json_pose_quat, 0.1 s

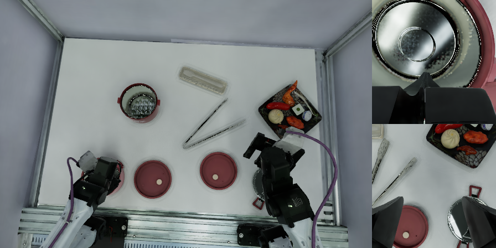R 304 -253 212, 75 -19 -64, -30 -95 -6, 90. L 164 280 34, 23 22 -95, 70 -71 1, 0. Camera 197 -1 1009, 21 1 -98, 6 -100 0
{"right": {"position": [0.304, -0.253, 0.212], "rotation": [0.038, 0.893, -0.147, 0.424], "gripper": 0.090}, "left": {"position": [0.164, 0.280, 0.034], "rotation": [0.058, -0.914, -0.373, -0.151], "gripper": 0.000}}

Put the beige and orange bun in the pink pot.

{"left": {"position": [0.160, 0.276, 0.035], "rotation": [0.067, -0.904, -0.391, -0.157]}}
